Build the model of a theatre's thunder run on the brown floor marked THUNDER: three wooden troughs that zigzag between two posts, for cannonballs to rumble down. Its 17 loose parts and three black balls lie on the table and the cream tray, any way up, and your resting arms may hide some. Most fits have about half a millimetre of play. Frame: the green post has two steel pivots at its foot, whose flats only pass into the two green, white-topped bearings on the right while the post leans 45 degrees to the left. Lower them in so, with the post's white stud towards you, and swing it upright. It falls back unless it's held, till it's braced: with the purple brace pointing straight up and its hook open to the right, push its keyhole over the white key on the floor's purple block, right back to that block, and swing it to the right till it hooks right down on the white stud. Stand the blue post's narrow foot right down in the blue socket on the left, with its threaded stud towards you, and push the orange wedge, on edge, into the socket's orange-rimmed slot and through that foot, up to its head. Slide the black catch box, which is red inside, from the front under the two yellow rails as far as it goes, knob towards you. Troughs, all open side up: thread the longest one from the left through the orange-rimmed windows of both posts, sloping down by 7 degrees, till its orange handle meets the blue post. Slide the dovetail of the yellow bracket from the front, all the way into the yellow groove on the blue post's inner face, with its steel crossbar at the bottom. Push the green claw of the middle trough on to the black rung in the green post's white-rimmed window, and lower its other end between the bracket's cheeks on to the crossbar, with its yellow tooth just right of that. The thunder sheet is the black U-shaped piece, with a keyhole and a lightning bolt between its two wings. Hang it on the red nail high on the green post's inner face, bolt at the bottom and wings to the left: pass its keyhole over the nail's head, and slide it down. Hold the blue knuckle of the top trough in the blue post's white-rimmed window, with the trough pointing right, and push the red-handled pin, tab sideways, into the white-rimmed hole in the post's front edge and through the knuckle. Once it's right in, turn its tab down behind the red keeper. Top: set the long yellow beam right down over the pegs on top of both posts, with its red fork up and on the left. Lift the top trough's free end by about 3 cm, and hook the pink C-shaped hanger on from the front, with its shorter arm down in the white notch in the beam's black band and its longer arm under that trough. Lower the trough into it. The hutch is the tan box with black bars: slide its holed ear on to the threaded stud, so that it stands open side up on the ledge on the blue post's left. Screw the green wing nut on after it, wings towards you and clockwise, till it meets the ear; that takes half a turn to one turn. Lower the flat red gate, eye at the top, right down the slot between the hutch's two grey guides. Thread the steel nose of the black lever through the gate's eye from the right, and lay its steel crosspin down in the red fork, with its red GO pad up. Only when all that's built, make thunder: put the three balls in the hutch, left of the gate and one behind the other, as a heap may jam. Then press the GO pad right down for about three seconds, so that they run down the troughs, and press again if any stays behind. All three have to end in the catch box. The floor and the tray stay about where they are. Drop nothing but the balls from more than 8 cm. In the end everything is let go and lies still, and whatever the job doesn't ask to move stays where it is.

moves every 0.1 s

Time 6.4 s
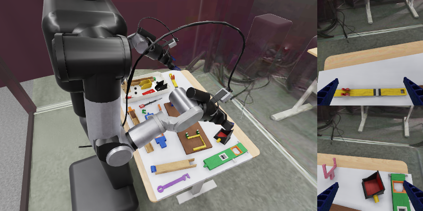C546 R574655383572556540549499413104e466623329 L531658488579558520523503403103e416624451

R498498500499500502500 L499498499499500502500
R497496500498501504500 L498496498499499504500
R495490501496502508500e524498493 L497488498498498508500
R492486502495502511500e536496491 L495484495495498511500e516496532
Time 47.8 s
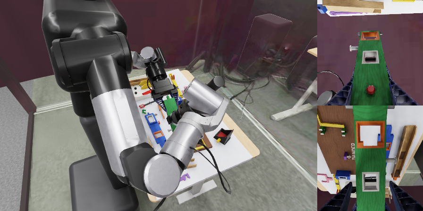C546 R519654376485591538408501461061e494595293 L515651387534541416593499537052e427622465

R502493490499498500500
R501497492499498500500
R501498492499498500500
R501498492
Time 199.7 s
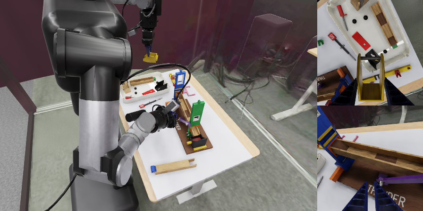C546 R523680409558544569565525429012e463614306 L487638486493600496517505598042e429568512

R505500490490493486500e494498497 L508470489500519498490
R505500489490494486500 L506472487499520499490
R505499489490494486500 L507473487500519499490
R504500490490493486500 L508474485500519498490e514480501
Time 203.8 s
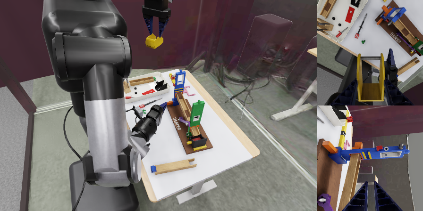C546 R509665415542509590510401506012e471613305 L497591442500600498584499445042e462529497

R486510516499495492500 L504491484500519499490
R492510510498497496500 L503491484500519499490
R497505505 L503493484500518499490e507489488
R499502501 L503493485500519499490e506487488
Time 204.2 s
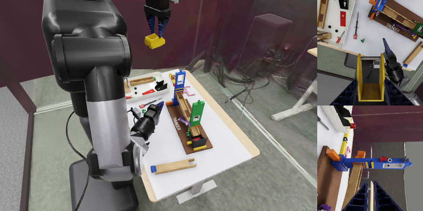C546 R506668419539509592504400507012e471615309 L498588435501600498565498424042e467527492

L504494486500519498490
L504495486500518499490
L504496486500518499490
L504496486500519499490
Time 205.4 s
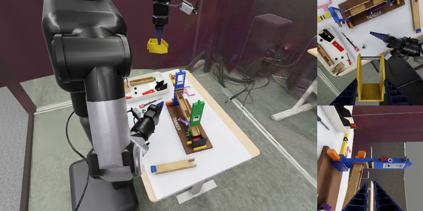C546 R505668419539509592504400508012e471615309 L502587420502600497487497401042e478526479

L504507490501518500490
L503508490501519500490
L504510491500519500490e505500492
L504511492500519500490e504500493
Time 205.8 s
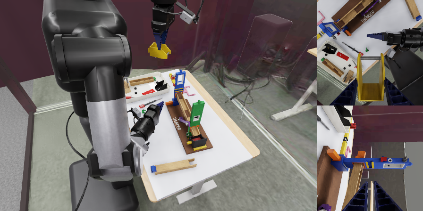C546 R505668419539509592504400508012e471615309 L504590416502600497459498409042e481528476

L504513493501518500490
L505516493501518499490
L505520495501518500490
L504522496501519501490
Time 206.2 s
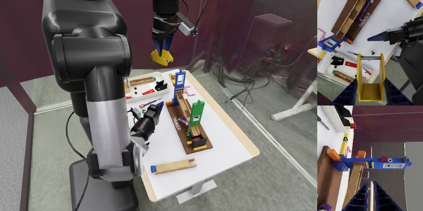C546 R505668419539509592504400508012e471615309 L506597414502600498436500423042e484531473

L504527497501519501490
L505530499500518500490
L505534501501517501490e504512500
L505536503501516501490e504513499
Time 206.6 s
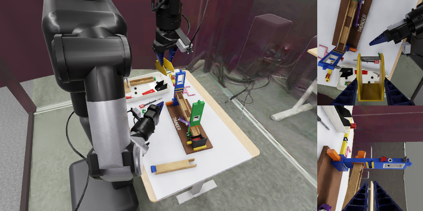C546 R505668419539509592504400508012e471615309 L509609414501600498418500443042e486537472

L504527504501511500490
L502528505501509501490
L504532505501510501490
L504535506501510501490
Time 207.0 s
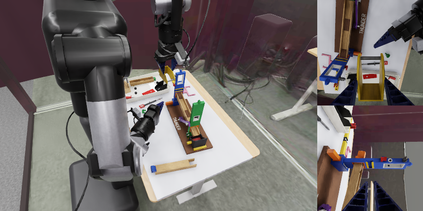C546 R505668419539509592504400508012e471615309 L511622416501600500410501456042e488543473

L505534507500508501490
L504535509500507501490
L504536510500506501490
L502522505500503501490
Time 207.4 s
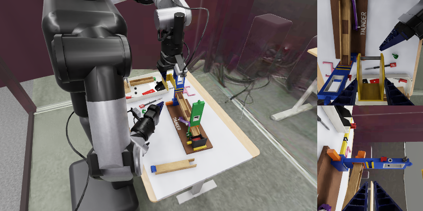C546 R505668419539509592504400508012e471615309 L513635419500600500406500465042e488551474

L502522506501502500490
L505529508500504500490
L503536511500504501490
L503522507
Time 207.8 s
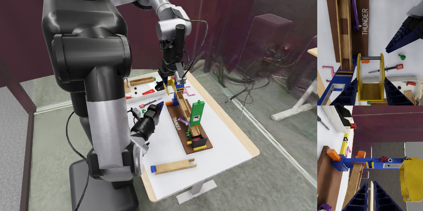C546 R505668419539509592504400508012e471615309 L515645423501600500405501470042e488556475

L502522507501501501490
L505529509500502500490
L503534512
L501521508500501501490
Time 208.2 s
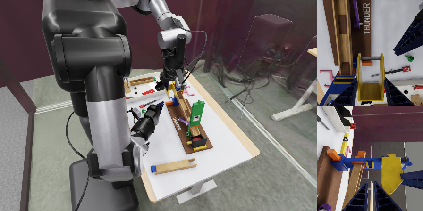C546 R505668419539509592504400508012e471615309 L516656426501600500404501472042e487562476

L502517506
L503518506
L502519507
L501515505
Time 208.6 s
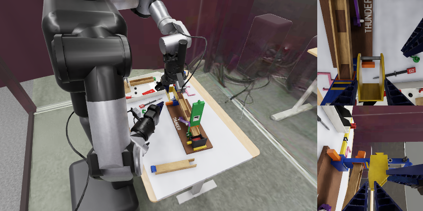C546 R505668419539509592504400508012e471615309 L518662429500600500404500473042e486565476

L501513504
L501511503500501500490
L501506501
L500504501
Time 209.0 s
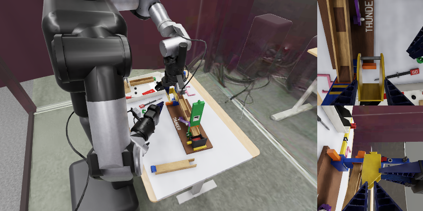C546 R505668419539509592504400508012e471615309 L518665430500600500404500474042e486567476

L500506501
L500508502
L501507502
L501506502
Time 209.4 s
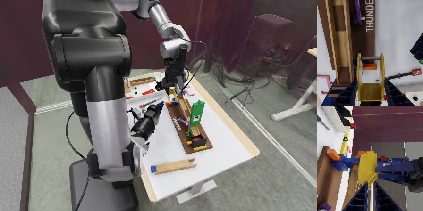C546 R505668419539509592504400508012e471615309 L518668431500600500404500474042e486568476

L500504501
L499503500
hold
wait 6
L502500501
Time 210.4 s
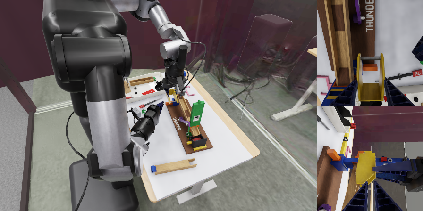C546 R505668419539509592504400508012e471615309 L518669431500600500404500474042e486569476

L504500502501500501490
L504500502
L504499501
L503499501
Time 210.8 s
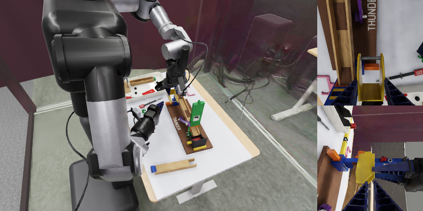C546 R505668419539509592504400508012e471615309 L520669432499600501404500474042e486569475

L502498500
L501498499
L501498499
L501498499
L501498499
L501498500
L501499500
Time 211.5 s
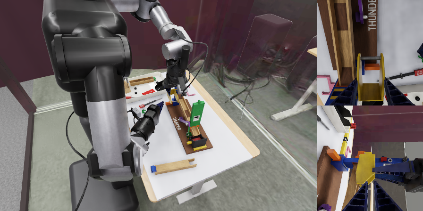C546 R505668419539509592504400508012e471615309 L520669432499600501404500474042e486569475

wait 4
L502499500
L503499500
L503499501
L504500501
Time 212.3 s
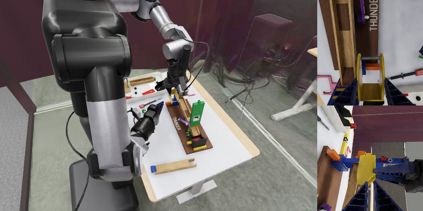C546 R505668419539509592504400508012e471615309 L521669432499600501404500474042e486569474

L504500501
L504500501
L504500501
L504500501
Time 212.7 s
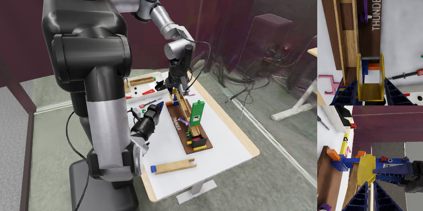C546 R505668419539509592504400508012e471615309 L522669432499600501404500474042e487569474

L504499501
L505499501
L505500501
L505500501
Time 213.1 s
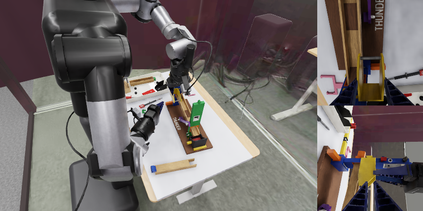C546 R505668419539509592504400508012e471615309 L524669433499600501404500474042e487569473

L505500501
L506500502
L506500502
L506500502
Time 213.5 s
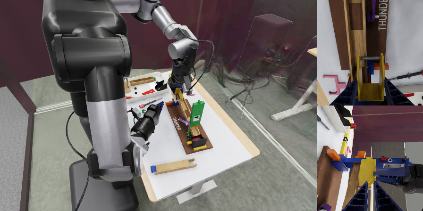C546 R505668419539509592504400508012e471615309 L526669434499600501404500474042e487570472

L506500501
L507499501
L507499502
L506500502
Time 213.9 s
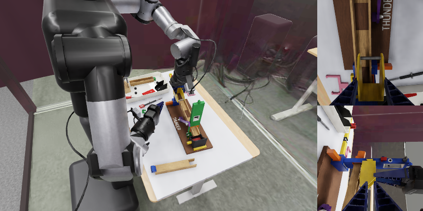C546 R505668419539509592504400508012e471615309 L529669434499600501404500474042e488570471

L506500502
L506500501
L506500502
L506500502
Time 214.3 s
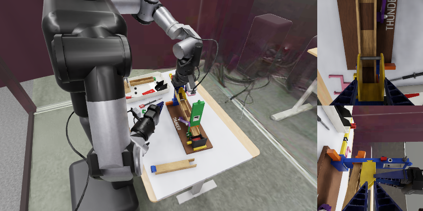C546 R505668419539509592504400508012e471615309 L531669435499600501403500474042e488570470

L505500501
L504499501
L503499501
L503500501
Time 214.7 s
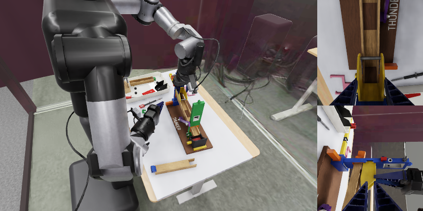C546 R505668419539509592504400508012e471615309 L532669435499600501404499474042e488570469

L502500500
L500500500
hold
hold
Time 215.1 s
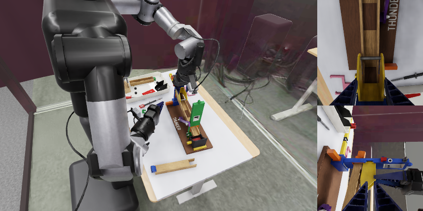C546 R505668419539509592504400508012e471615309 L532669435499600501404499474042e489570469

hold
hold
L500500501500500500514
L500500501500500500508
L500500500500500500507
